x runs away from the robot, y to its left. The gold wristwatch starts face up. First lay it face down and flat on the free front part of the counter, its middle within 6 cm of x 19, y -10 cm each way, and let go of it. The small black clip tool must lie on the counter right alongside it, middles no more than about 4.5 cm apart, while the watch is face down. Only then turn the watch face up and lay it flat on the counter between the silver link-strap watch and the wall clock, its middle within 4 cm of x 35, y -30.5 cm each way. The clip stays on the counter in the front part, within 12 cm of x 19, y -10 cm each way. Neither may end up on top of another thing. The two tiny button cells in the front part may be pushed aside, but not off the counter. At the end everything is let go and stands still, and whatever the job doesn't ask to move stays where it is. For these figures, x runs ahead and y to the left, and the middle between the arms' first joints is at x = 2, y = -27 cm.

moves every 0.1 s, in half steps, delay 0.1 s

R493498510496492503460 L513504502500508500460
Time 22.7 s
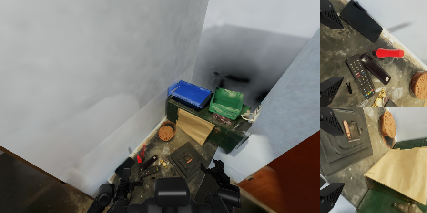C545 R598773363480559579597498525108e592760239 L454778333509583555599499486108e399740236

R487496522493486505460 L526508502499516502460
R464490540484472510460 L555514503499532502460
R438488552475460514466 L580518502497546501460e466498590
R412484548473460509483 L591520501496552503461
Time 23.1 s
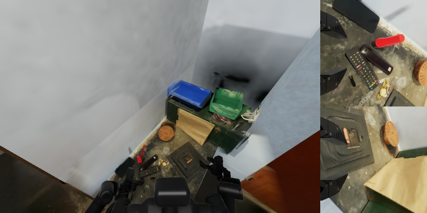C545 R592774367465564568591509539068e602760251 L462781333517584552595499470068e396739245

R390490532473464505491 L594520504498554504472
R370498509476470499500 L589524504498554504484
R367508494472480493500e580414622 L582528505497554505494
R343514475471484486500e559416637 L563528509498546504500
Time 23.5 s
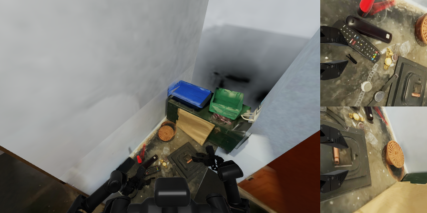C545 R574774373450571550581518555055e618753273 L481786333533586540577500436036e391739268

R319516459469486478500e549406654 L545524513499538502500e520510568
R308522447472492466500e527404670 L525518508499526502500e501488543
R305532434472500453500e488418686 L510514507499516502500
R316554424472508444500e443442686 L504508502500508500500
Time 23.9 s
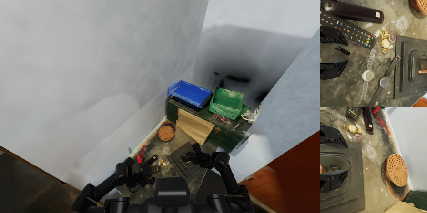C545 R550775373450575543578517561055e621746289 L489790335541586530559500419035e394741281

R329576417475514434500e400464683 Le484474510
R355590423477512439500e391478651 Le480468513
R376596430481508448500e393490621
R417574452489500463500e422488580
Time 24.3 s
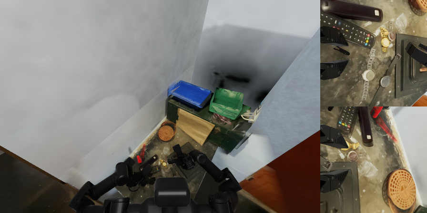C545 R524782368467586539584507554055e612743308 L489791335541586529558500418035e392737283

R453540479496494485500
R489512504 Le493484510
R497504501 Le493484510
hold
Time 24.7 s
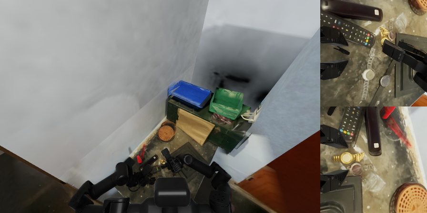C545 R515790363477591535583500555055e603742317 L489791335541586529557500418035e392736283

hold
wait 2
R498506504 L501506503
R495514506 L504512506
R490520506 L504516509
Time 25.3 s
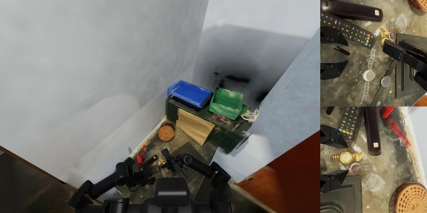C545 R515790364477590536584500555055e602742317 L489792336541586529557501418035e391735284

R488524505497502501500e498492508 L506518510
R491522504e502488510 L505518507e503500513
R498518508 L506516505e502496514
R499514506 L503514504
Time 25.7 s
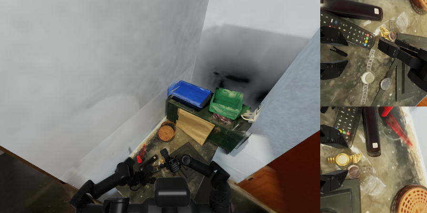C545 R512794365477591535584501554055e601742318 L490795337541586529557500418035e392736285

R498510504 L503510504
R497508501 L505506503
R498506499 L505504503
R499504497500498500460e504492504 L502502501497500501465
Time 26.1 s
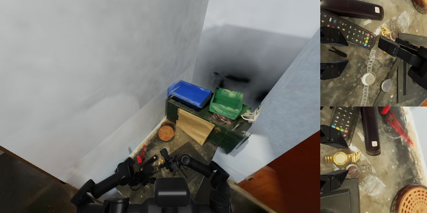C545 R512796366477591535584500554055e601742318 L491797338541586529557500418035e393736285

R499504497500498500460e506492505 L500502500497500501465e498494508
R504500502500500500460 L502502501500500500475e497492505
R500498500500500500468 L498502499500500500490
R500498500500500500468 L498502499500500500490
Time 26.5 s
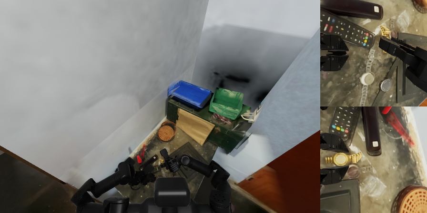C545 R512797366477591535584500554034e602741319 L491797338541586529557499418011e393736286

R500498500500500500468 L498502499500500500490
R498480499501500503490 L498494495
R499462497 L496486489499504502490
R498440495497502528490 L489478468500514500490
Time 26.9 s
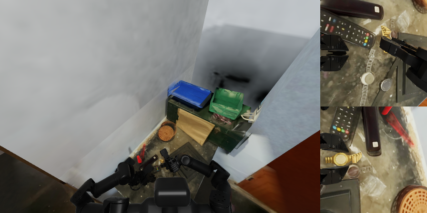C545 R512795365477591535584501554034e603741318 L491796337541587528557499418011e391734286

R496426491493506550490 L484474452502524501490
R509428487492510556490 L478484436502526501490
R506434479493508559490 L478490431500524500490
R509440473492508561490 L477498421497522501490
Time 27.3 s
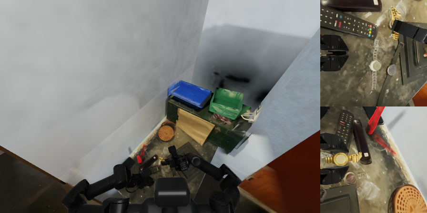C545 R510780363447578532580533551034e616738308 L488792328545586522544500410011e386724282

R509442469492508561490 L478504422500522500490
R509444464490508560490 L479512425497524501490
R509446460489508559490 L481516426496524500490
R509450460489508557490 L486518446497518501490
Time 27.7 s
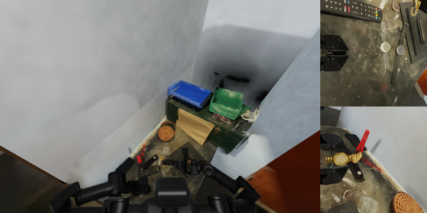C545 R510766358418548532557569544034e632734288 L483792314548586515528501404011e380708275

R507452459489508559490e524486416 L488524456496514503490
R504452460489506559490e510502422 L496518476498508499490
R505452462489508557490 L496516485
R504458470489506548490 L496510494497500501516
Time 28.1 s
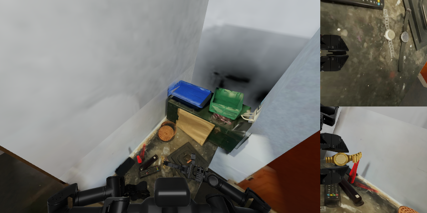C545 R511753351407510535524590538034e637731273 L482796308549586511520500402011e379702273

R501466476491504540490 L498504495499500502516
R502476487496504527490 L503484499497500496513
R502488492496502516490 L504468504497498492506
R500494496498500508490 L508452515489488477512
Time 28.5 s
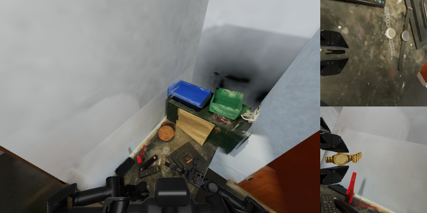C545 R511746347408488537501594533034e635734266 L482795306551586509521498402025e379700273

L513442520480480463511
L507444530477476457509
L513444533476476454500
L515444537475474456500
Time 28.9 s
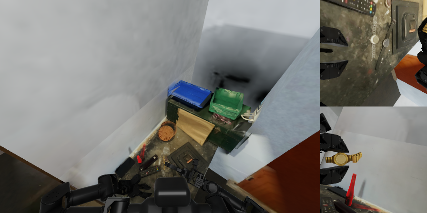C545 R511746346408486538499594533034e635735265 L486781311572569506530477408035e379688271

L520442537476474454500e500508504
L525444539476476454500
L528448538474476454500
L530446539475476452500
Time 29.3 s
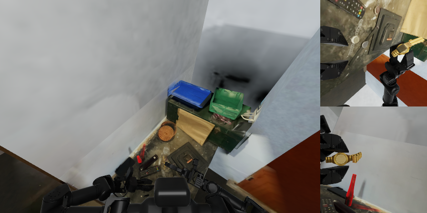C545 R511746346408486538499594533034e635735265 L491768319590542511534449421036e379691271

L531450537475476452500
L531456536475476452500
L531458531475478452500
L529466528474478454500
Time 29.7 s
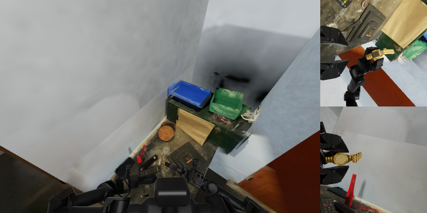C545 R511746346408486538499594533034e635735265 L497757328597511523524426438036e379704271

L528472525474476454500
L522482515478480460500
L517490506481484466500
L509498504488490479500
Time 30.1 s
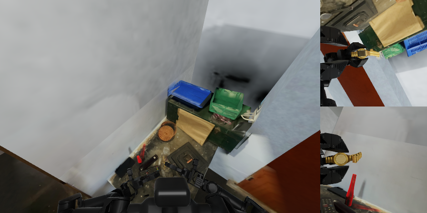C545 R511746346408486538499594533034e635735265 L502751333591487539507412454036e382719270

L507500499494494486500
L502500501496498494500
hold
hold
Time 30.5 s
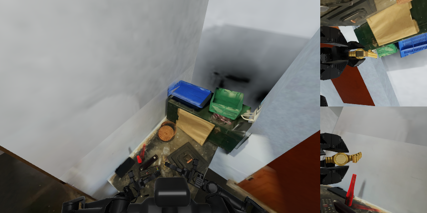C545 R511746346408486538499594533034e635735265 L503751333588481543501409459036e384725269

hold
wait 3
L507498504
L514494507
L521490512501498498500
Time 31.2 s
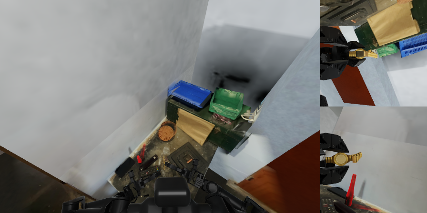C545 R511746346408486538499594533034e635735265 L504751333589482543501409459036e384726269

L524488514
L525490512
L521490511500498500500
L514494507
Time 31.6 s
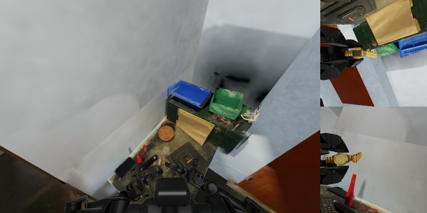C545 R511746346408486538499594533034e635735265 L508750336588481544501409459036e386730269

L512494504
L507498504500500500464
L504498502500500500464
L502500501500500500474
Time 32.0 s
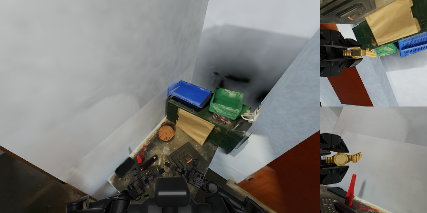C545 R511745346408486538499594533034e635735265 L510749337588481544501409459022e387732270

L500498500500500500485
L500498500500500500485
L502498501500500500485
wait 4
R500500500500500500522
R500500500500500500522
R505502498500500500519 L487504491
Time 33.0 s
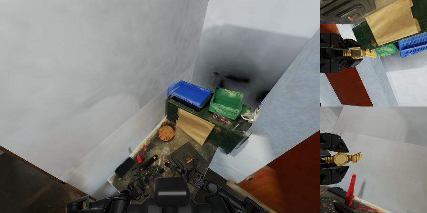C545 R511745346408486538499594533041e635734265 L510749337588481544501409459017e387731270

R511502496500500500508 L472510484501502503490
R522504491503502499500 L455526473509510522490
R530504488507502499500 L447534467516518539490
R528506485512500499500 L443536467522522546490
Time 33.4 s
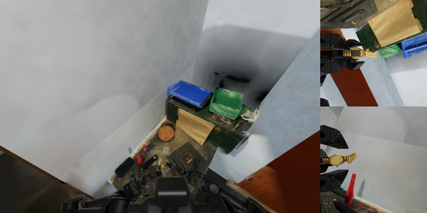C545 R514746345409485538499594534054e636732264 L504752333591489539508411455017e383721270

R524506487513500500500 L444536465522522549490
R517508493509500500500 L440542463522522549490
R511506496505500498500 L440544463522524549490
R505502498 L439548465522524549490
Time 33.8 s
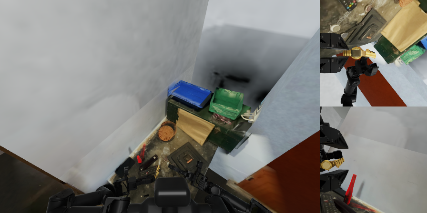C545 R518747343409482537499591541054e638728262 L492761325596518523529427438017e379698271

L439548465522522549490
L439552465521520548490
L442552464521522548490
L446552469521522548490e519432512
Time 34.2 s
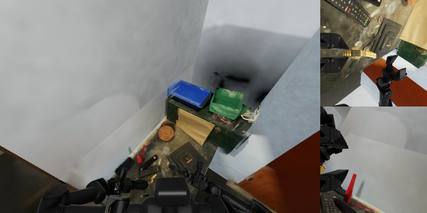C545 R519747343409482537499591542054e638728262 L479772317587548513539451422017e381681271

L450552471521522548490e520438514
L456554467520524550490
L461552471520524550490
L472544480519522543490
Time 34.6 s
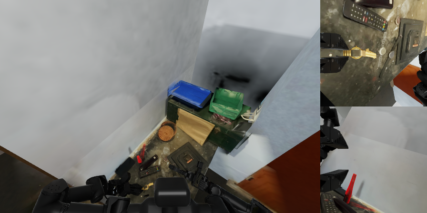C545 R519747343409482537499591542054e638728262 L469783312565575511539479410017e384670273

L479538483517520538490
L489534486511514528490
L496532489506510519490
L500526496503506508490
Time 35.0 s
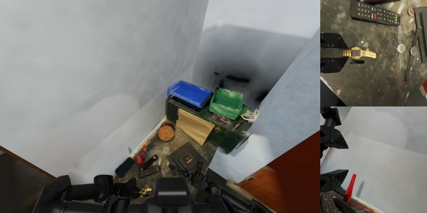C545 R519747343409482537499591542054e638728262 L464792309546588513531498405017e385669276

L502518496
L498514499e498510513
L498512499e500506513
L498510499
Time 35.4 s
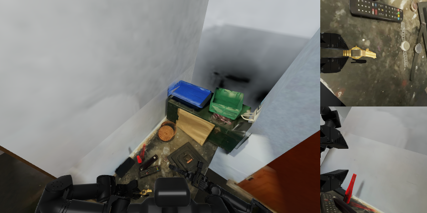C545 R519747343409482537499591542054e638728262 L465795309544589513529499404017e383673278

L498508499
L497506501
L497504501
L496504500500500500521
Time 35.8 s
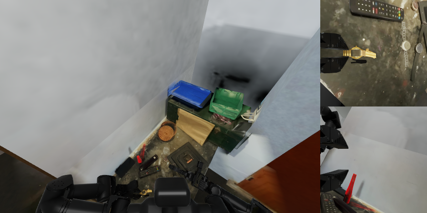C545 R519747343409482537499591542054e638728262 L465796309545589513529499404017e383674278

L496504500499500502521
L496504498499500502518
L501502498500500500508
hold
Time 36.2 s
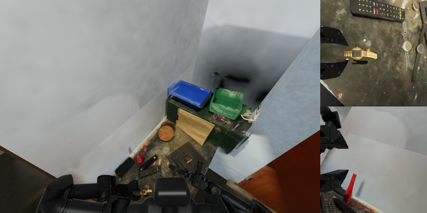C545 R519747343409482537499591542054e638728262 L464796309544589513529500404035e383674279

hold
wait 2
L493490496
L488480496
L479468496
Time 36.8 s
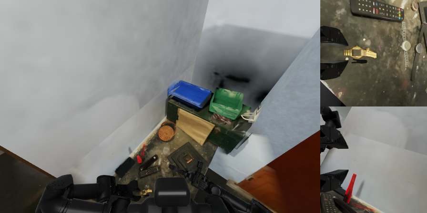C545 R519747343409482537499591542054e638728262 L464795309544589513529500404036e384672278

L479460494
L480466495
L486474497e526452497
L492488498e516472504
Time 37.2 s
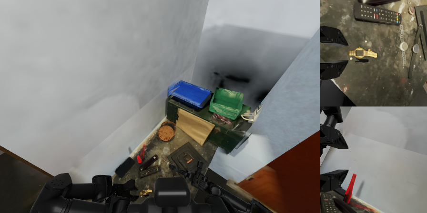C545 R519747343409482537499591542054e638728262 L461788308544589513529500404036e389661276

L495498497
hold
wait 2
L504510500
L510518503
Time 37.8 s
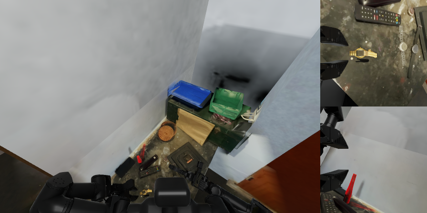C545 R519747343409482537499591542054e638728262 L460788307544589513529500404036e390659277

L516524504
L517528506501502503500
L517526506
L517522506
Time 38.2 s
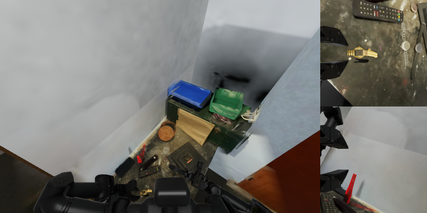C545 R519747343409482537499591542054e638728262 L463793308543589513528500404036e387666280

L509518504
L505514503e496516513
L503510504e500508513
L504506502
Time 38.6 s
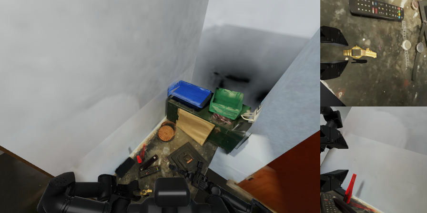C545 R519747343409482537499591542054e638728262 L465796309543589513528500404036e385672281

L502504501500498500464
L501502503500498500464
L500500500500500500474
L500500500500500500483
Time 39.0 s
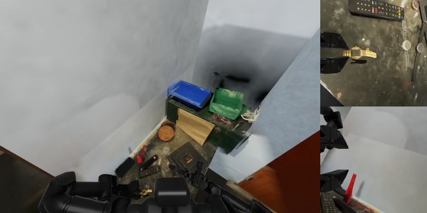C545 R519747343409482537499591542054e638728262 L465796309543589513528500404018e385673282

L500500500500500500483
L500500500500500500483
L503484504498498495490
L506468505497498492490
L515452514489488477490
L527442518482480460490
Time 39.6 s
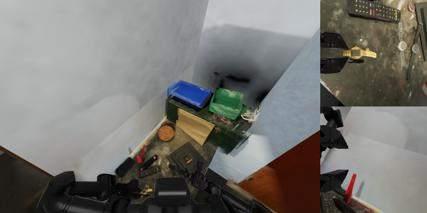C545 R519747343409482537499591542054e638728262 L467792309549587511530495405018e385670281

L530442530480476454490
L537442534479476452490
L549438540480476450490
L554440540479476452490
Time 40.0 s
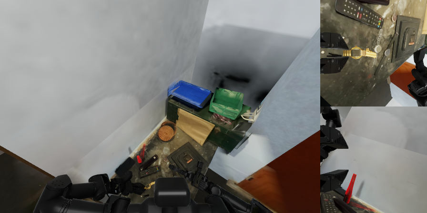C545 R519747343409482537499591542054e638728262 L476779314574566509539468413018e384672277

L560440541479478452490
L562440542479478452490
L564442543479478452490
L565444541480478450490
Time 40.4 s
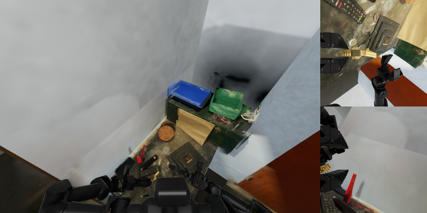C545 R519747343409482537499591542054e638728262 L488766323591539515537442428018e380686275

L564448538480478450490
L562452537478476449490
L556458535478476449490
L551464532478476449490
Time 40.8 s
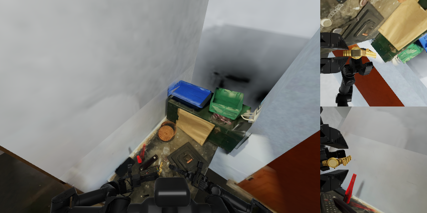C545 R519747343409482537499591542054e638728262 L501755331596507528522421443018e380710271

L537476525481480457490
L529484519484484465490
L519490512489490477490
L514494507492494485490
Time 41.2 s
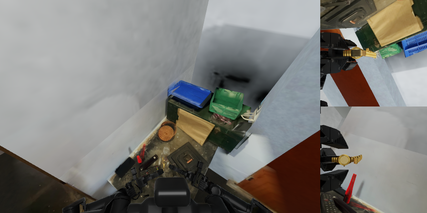C545 R519747343409482537499591542054e638728262 L509750336590484541505410456018e386730265

L506498505496498494490
hold
Le504506491
Le504506491
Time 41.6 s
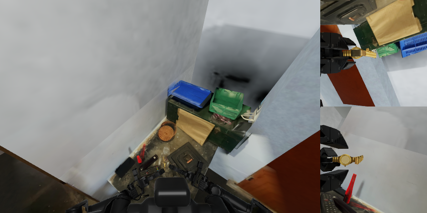C545 R519747343409482537499591542054e638728262 L510750336589481543501409458018e388734264

hold
hold
hold
R494500504
R486500506499500502500
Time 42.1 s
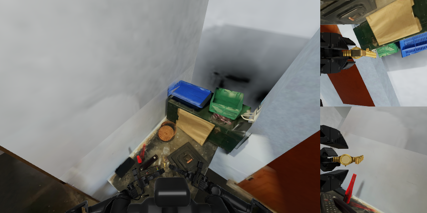C545 R519747343409482537499591542054e638728262 L510750337588481543501409458018e389735263

R478498509497502501500
R472498511
R474492507
R479492507498500504500
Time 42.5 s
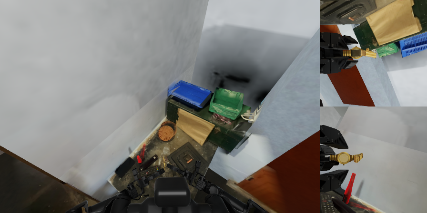C545 R514747345409483538500591541054e636733262 L510750337588481543501409458018e389735263

R483494507
R488496505
R494498504500500500460
R497502501500500500460
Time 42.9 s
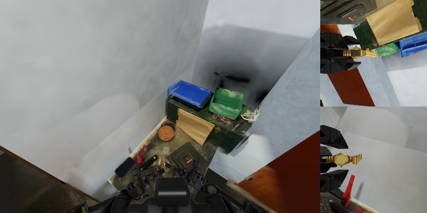C545 R511746346409482538499591540050e633736263 L510750337588481543501409458018e389735263

R499502502500500500460
R500500500500500500468
R500500500500500500468
R500500500500500500468
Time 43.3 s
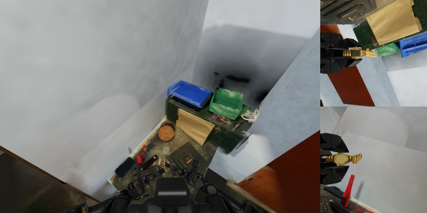C545 R511746346409482538499592540034e633736263 L510750337588481543501409458018e389735263

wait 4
L500500500500500500519
L500500500500500500519
R510508498500498496490 L487500494500500500517
R521514495500498491490 L477500488500500500508
R523526498504498470490 L455500478
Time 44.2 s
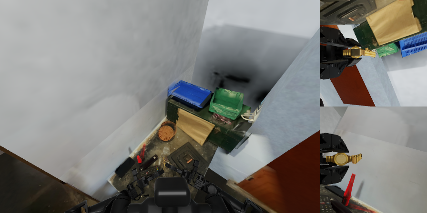C545 R513747345409484537501592540034e635734264 L509750336588481543501409458035e388732263

R518534500504498451490 L439500470
R513536502506496443490 L442502469
R510540503506494443490 L451502473
R508544506506492443490 L467502481
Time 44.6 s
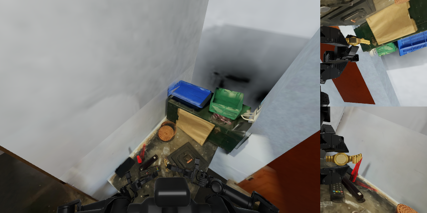C545 R517757346408517536532585542034e641722270 L497749331588481543501409458036e382720265

R505544512509494442490 L479504488
R502546514509494442490e475552541 L490500493
R496544516507494445490 L497500496
R495542520509494446490
